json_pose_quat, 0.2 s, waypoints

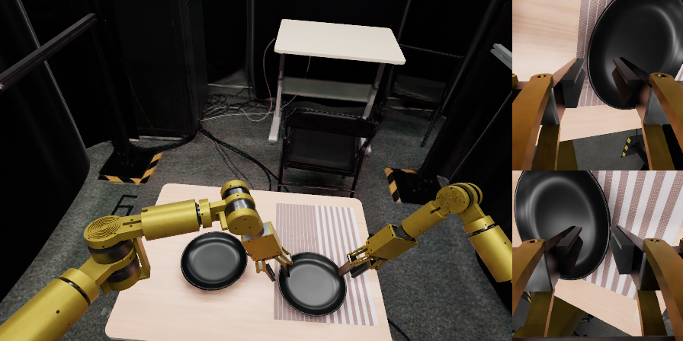R 500 -225 78, 0 41 -91, 16 -90 -41, 31. L 471 -19 79, 5 -34 -94, 17 -92 34, 31. Camera -26 43 942, 74 3 -68, 8 -100 4
{"right": {"position": [0.500, -0.225, 0.078], "rotation": [0.211, -0.974, -0.079, -0.018], "gripper": 0.031}, "left": {"position": [0.471, -0.019, 0.079], "rotation": [0.174, 0.981, 0.090, 0.010], "gripper": 0.031}}

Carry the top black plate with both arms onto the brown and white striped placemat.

{"right": {"position": [0.501, -0.226, 0.094], "rotation": [0.211, -0.974, -0.078, -0.021], "gripper": 0.032}, "left": {"position": [0.472, -0.019, 0.094], "rotation": [0.173, 0.981, 0.091, 0.010], "gripper": 0.032}}
